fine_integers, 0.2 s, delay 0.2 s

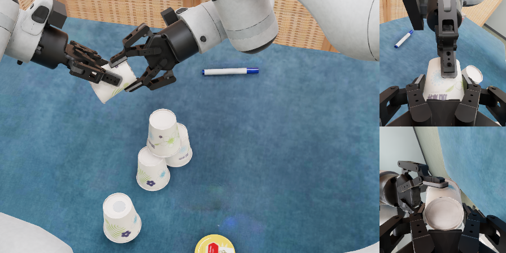R 454 218 206, -60 75 -27, -16 -45 -88, 52. L 450 241 206, 18 -82 -55, -81 -44 39, 57. Camera -166 -49 892, 60 13 -79, 21 -98 0
45426,21822,20551,-18998,-2423,7517,5171,45046,24091,20580,20446,-9400,7349,5675

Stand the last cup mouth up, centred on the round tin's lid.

45350,21896,20552,-18999,-2440,7527,5151,43699,25469,19888,20408,-9482,7446,5688
